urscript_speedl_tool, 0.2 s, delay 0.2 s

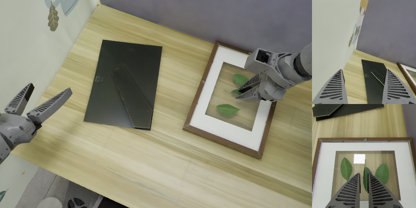R 262 785 332, -29 95 11, 37 1 93, 21. L -283 675 298, 36 39 85, 92 -32 -25, 119. Camera 831, 0 93 36, 100 0 0

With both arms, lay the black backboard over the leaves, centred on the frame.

speedl(in_tool([0.011, -0.001, -0.049, 0.01, 0.00, 0.02]), a=5) # right
rq_move(179) # right
speedl(in_tool([0.000, 0.000, 0.000, 0.00, 0.00, 0.00]), a=5) # left
rq_move(3) # left
